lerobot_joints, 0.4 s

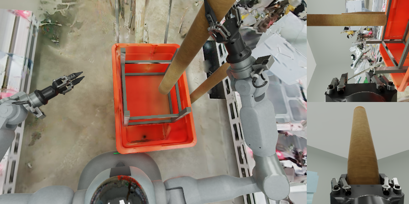R joints -77 -28 77 87 130 3 -25, 540 -233 1192, 59 62 52, 72 -69 1, 67. L joints 22 -4 3 -111 0 -31 6, 515 173 746, 56 -83 0, 0 0 -100, 43. Camera 153 1 1533, 29 -17 -94, -5 -98 17
{"right_j1.pos": -76.9, "right_j2.pos": -28.2, "right_j3.pos": 76.5, "right_j4.pos": 87.1, "right_j5.pos": 130.2, "right_j6.pos": 3.5, "right_j7.pos": -24.8, "right_grip.pos": 69, "left_j1.pos": 22.4, "left_j2.pos": -3.8, "left_j3.pos": 3.5, "left_j4.pos": -110.7, "left_j5.pos": -0.1, "left_j6.pos": -31.2, "left_j7.pos": 6.1, "left_grip.pos": 45}

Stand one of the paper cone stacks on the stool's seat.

{"right_j1.pos": -81.1, "right_j2.pos": -32.8, "right_j3.pos": 78.2, "right_j4.pos": 87.9, "right_j5.pos": 133.3, "right_j6.pos": 7.6, "right_j7.pos": -25.5, "right_grip.pos": 27, "left_j1.pos": 22.4, "left_j2.pos": -3.8, "left_j3.pos": 3.5, "left_j4.pos": -110.7, "left_j5.pos": -0.1, "left_j6.pos": -31.2, "left_j7.pos": 6.1, "left_grip.pos": 45}
